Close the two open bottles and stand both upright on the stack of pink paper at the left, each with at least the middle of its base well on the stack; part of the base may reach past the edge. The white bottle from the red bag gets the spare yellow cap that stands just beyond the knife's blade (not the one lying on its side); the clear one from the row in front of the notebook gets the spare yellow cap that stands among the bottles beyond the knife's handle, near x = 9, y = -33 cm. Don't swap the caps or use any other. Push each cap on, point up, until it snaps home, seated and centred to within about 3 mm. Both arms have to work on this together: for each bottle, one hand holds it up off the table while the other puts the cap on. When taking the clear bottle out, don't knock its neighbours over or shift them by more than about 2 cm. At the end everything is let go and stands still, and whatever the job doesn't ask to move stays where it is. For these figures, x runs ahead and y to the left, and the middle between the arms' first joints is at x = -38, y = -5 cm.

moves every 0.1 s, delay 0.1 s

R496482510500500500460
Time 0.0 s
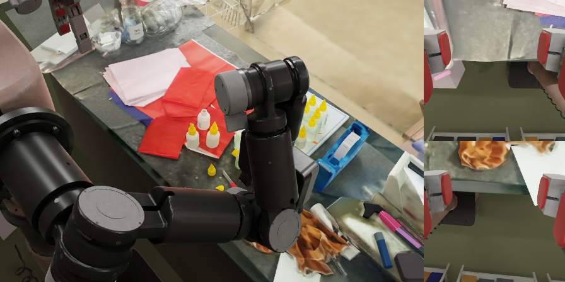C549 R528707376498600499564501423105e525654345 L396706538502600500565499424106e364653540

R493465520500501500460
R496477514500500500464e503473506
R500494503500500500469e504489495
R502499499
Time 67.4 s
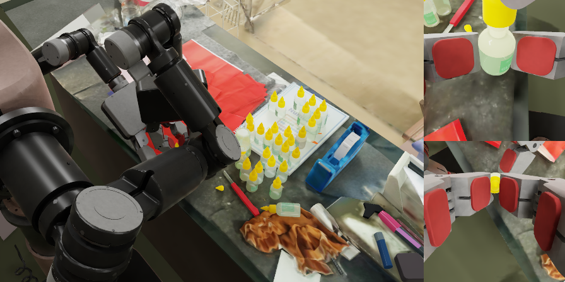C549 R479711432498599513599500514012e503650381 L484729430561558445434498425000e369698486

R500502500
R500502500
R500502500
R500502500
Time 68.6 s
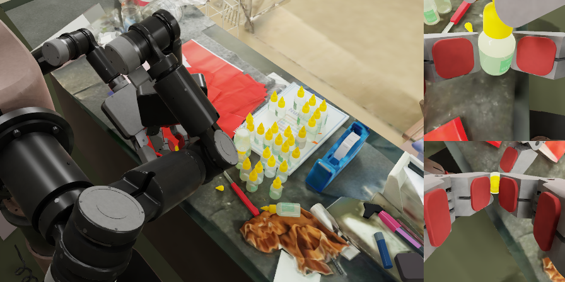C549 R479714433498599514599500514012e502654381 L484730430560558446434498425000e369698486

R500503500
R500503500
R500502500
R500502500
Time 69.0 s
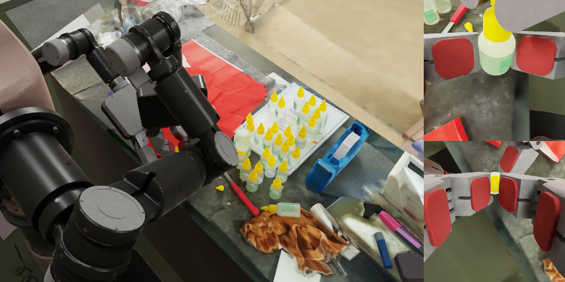C549 R479715433498599514599500514012e502654381 L484730430560558446434498425000e369698486

R500500500
R500500500
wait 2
R500494500500500500517
R500488500500500500517
R500474500
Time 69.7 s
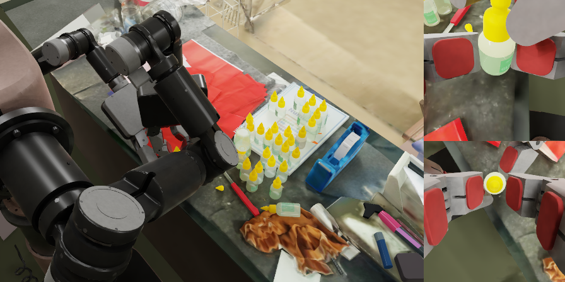C549 R479713433498599513599500514024e502653381 L484729430561558446434498425000e369698486

R500462500
R511460494
R523461486
R528460483e518467486
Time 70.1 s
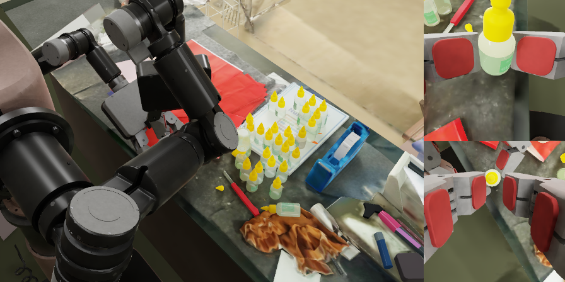C549 R483698430498599513599500514025e503642382 L484729430561558446434498425000e369698486

R530461481e520465482
R519478489
R505495499
hold
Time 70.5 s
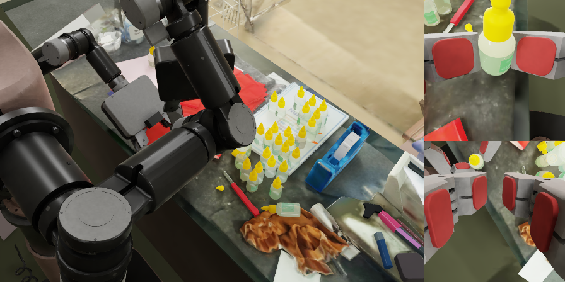C549 R492686424499599514599500513024e508632378 L484729430561558446434498425000e369698486

hold
hold
hold
hold
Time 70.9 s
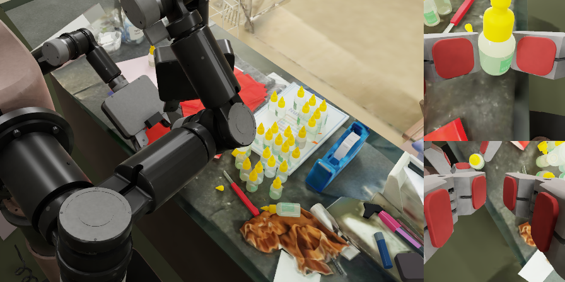C549 R492686424498599513599500514025e508632378 L484729430561558446434498425000e369698486

hold
hold
hold
hold
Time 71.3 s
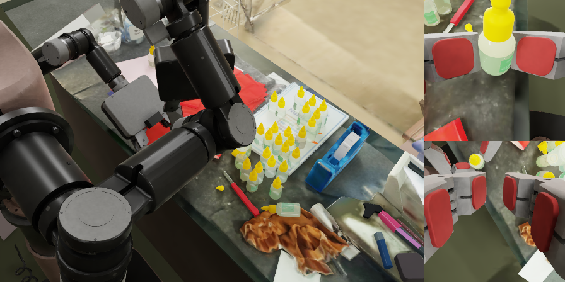C549 R492686424498599513599500514026e508632378 L484729430561558446434498425000e369698486

R500500500500500500540 L499495503
R500499500500500500540 L498490506
R500500500500500500540 L498488507
R500500500500500500540 L497488507
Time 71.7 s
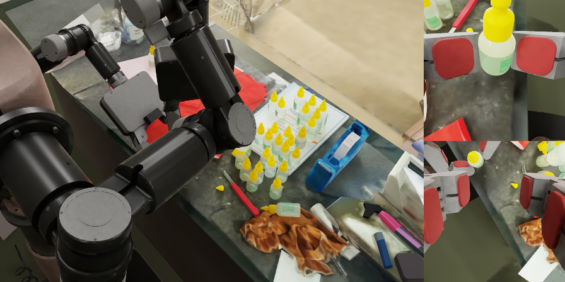C549 R492686424498599513599500514077e508632378 L484726431561558445434498425000e370697487

R500500500500500500519 L497488507
L498488507
L499492505
L499493505
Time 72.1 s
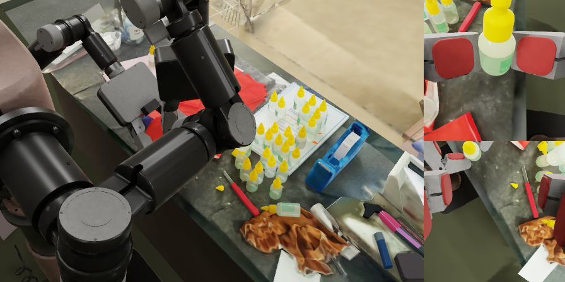C549 R492686424499599513599500514106e508632378 L483721434561558445434498425000e371696489

L497491507
Re503497497 L497489509
Re503497497 L497489509
L498490508
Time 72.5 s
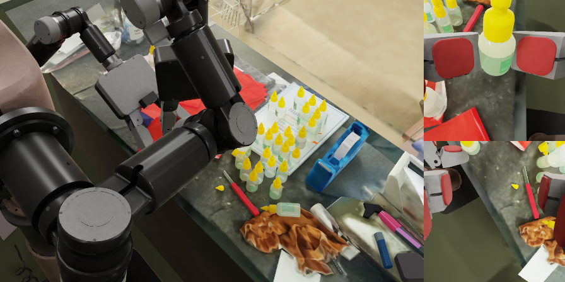C549 R492686425498599514599500514106e509632377 L482717437561558445434498425000e372695491

L498491507
L498492507
L499495504e500498509
L499495503e500498509
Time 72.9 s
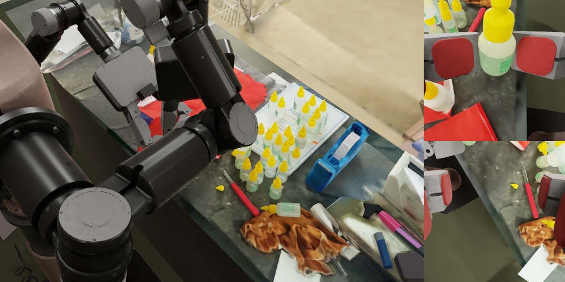C549 R492686425498599514599500514106e509631377 L481714440561558445434498425000e373694494

L498495505
L498494505
L498495505
L499495504
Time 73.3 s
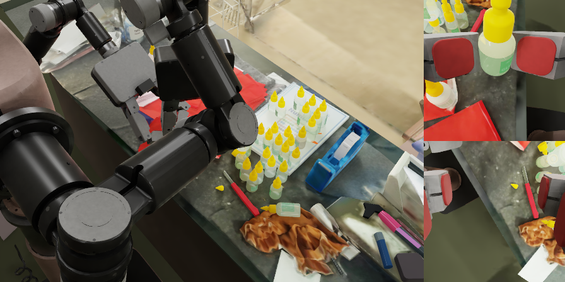C549 R492686425498599514599500514106e509631377 L480711441561558445434498425000e373693496

L499496504
L499496503
L499496503
L499497503
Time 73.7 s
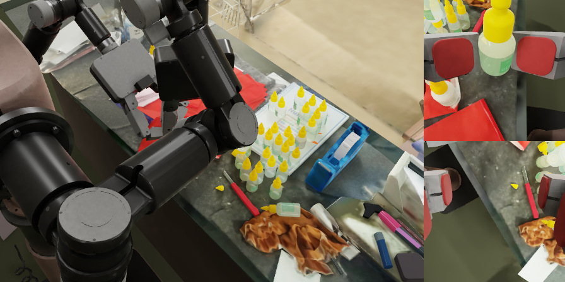C549 R492686425498599514599500514106e509631377 L479710443561558445434498425000e374692497

L500497502
L500498502
L499498502
L499498502
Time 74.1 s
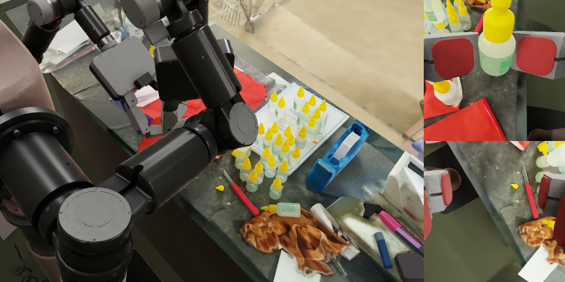C549 R492686425498599514599500514106e509631377 L479708444561558445434498425000e374692498

L500498502
L500498501
L499498501
L499498502
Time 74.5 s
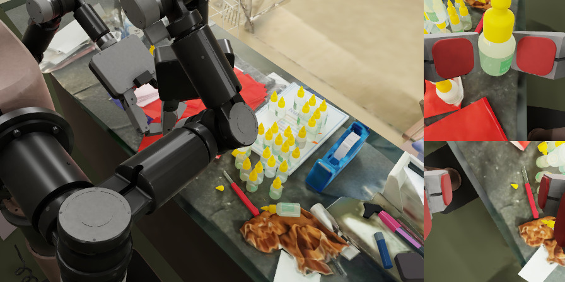C549 R492686425498599514599500514106e509631377 L479708444561558445434498425000e375691499

L500498502
L500498501
L500498501
L499498502
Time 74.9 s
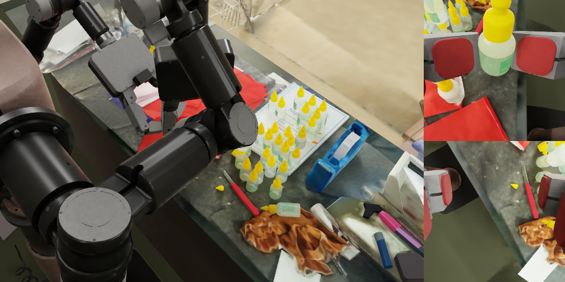C549 R492686425498599514599500514106e509631377 L478707445561558445434498425000e375691499

L499498502
hold
hold
hold
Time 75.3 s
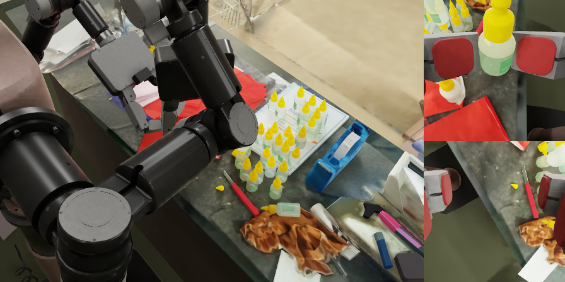C549 R492686425498599514599500514106e509631377 L478706446561558445434498425000e375691500

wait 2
L499504505e498501501
L496514516501499502500e494502505
L492526530501498505500e488503511
L486535544501498506500e482504515
L481539556500497505500e476506517
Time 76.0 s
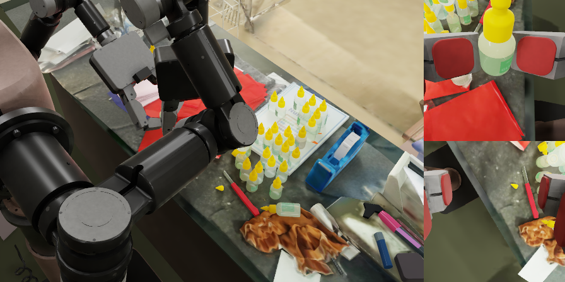C549 R492686425498599514599500514106e509631377 L476714455559561447435496424000e371692503

L476540562499496505500e471505518
L472536567499495504500e470503519
L470528570499494502500e469501519
L469520569499494500500e469499518
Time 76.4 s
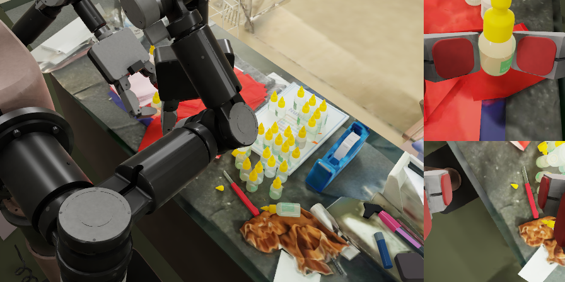C549 R492686425498599514599500514106e509631377 L465729482558564449440492421000e359693511

L470511567499494498500e469497517
L472502564500493496500e471496514
L476496558501493494500e474496511
L480492548501494494500e479496508
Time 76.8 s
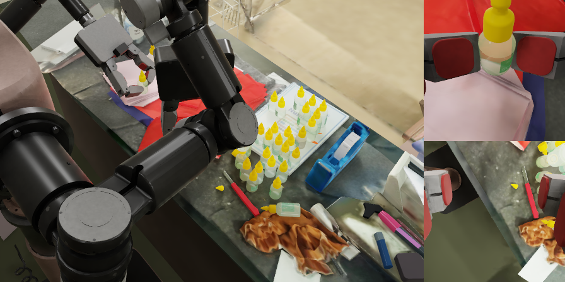C549 R492686425498599514599500514106e509631377 L453733510566560454446494416000e347692518

L485492536501495496500e485496506
L492495521501497497500e491497504
L497499508e497499501
L499500501
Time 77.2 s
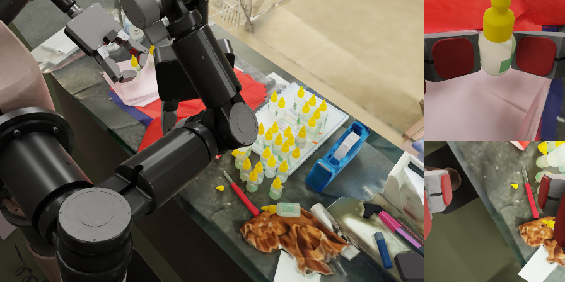C549 R492686425498599514599500514106e509631377 L448730523571557459451498413000e340691520

hold
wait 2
L500509500e498500500
L500526500e494503498
L499531499e493503497
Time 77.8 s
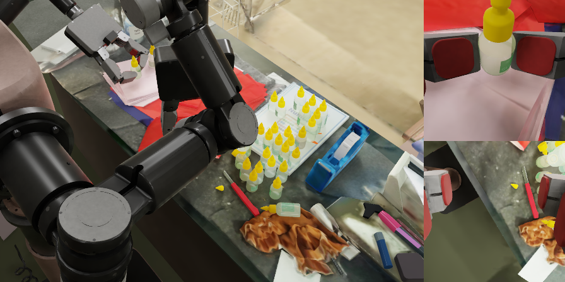C549 R492686425498599514599500514106e509631377 L448733524572556459452499413000e340692519

L498516499e497501499
L499503500
hold
hold
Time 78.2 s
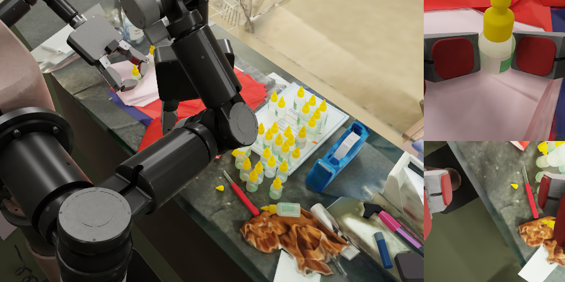C549 R492686425498599514599500514106e509631377 L447740523572557459452498413000e338692519

hold
L491486505500500500540
L482472510500500500540
L477465515501500500539
L474461516501500500523
